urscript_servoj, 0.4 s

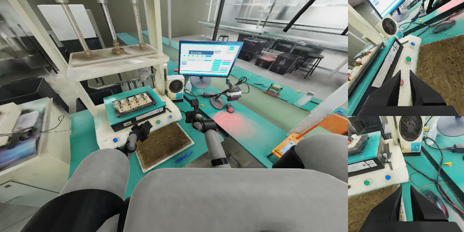R joints 15 -4 -15 -115 -9 43 -10, 591 -28 115, 81 32 -49, 30 -95 -13, 19. L joints 32 40 9 -124 -12 -3 -24, 494 221 102, 84 -41 -35, -54 -63 -56, 20. Torso joints 668. Base. Camera 63 59 640, 70 1 -72, 1 -100 0
servoj([0.2704, -0.0700, -0.2618, -1.9991, -0.1538, 0.7575, -0.1679]) # right
rq_move(200) # right
servoj([0.5512, 0.6946, 0.1620, -2.1563, -0.2034, -0.0562, -0.4135]) # left
rq_move(198) # left
set_torso([0.668])
set_base([0.000, 0.000, 0.0000])

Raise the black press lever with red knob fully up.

servoj([0.2632, 0.0515, -0.3080, -2.1199, -0.2844, 0.8463, -0.0708]) # right
servoj([0.4292, 0.6949, -0.0040, -2.1461, -0.4838, -0.1013, -0.3270]) # left
rq_move(193) # left
set_base([0.000, 0.000, -0.0001])
